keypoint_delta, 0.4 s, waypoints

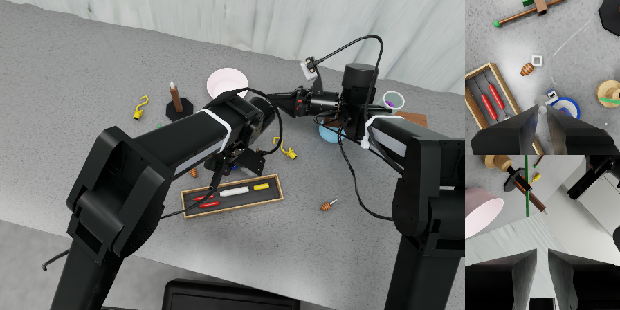R 98 583 365, -95 19 26, -31 -70 -64, 12. L -31 677 245, -25 97 7, 29 0 96, 11. Camera 743, 2 93 36, 100 -2 0

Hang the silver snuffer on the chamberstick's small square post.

R501500500501504503498498498 L500512500497500490503500510
